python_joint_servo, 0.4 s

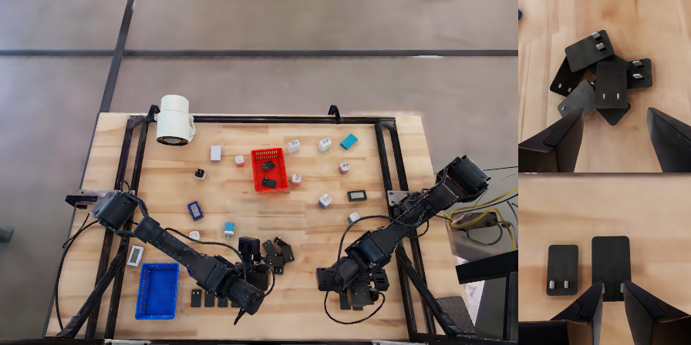R joints 37 93 52 -32 -20 -50, -237 -238 59, -42 2 -90, 1 100 2, 14. L joints -31 124 87 -30 -35 -13, -164 1 60, 33 -57 -75, -90 5 -43, 43. Camera -302 15 1041, 41 -1 -91, 0 -100 1
right.servo_j([0.647, 1.619, 0.900, -0.564, -0.348, -0.879])
right.gripper.move(0.014)
left.servo_j([-0.541, 2.171, 1.512, -0.520, -0.611, -0.230])
left.gripper.move(0.043)

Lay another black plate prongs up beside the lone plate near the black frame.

right.servo_j([0.655, 1.630, 0.908, -0.580, -0.352, -0.859])
right.gripper.move(0.007)
left.servo_j([-0.540, 2.170, 1.512, -0.519, -0.610, -0.230])
left.gripper.move(0.041)
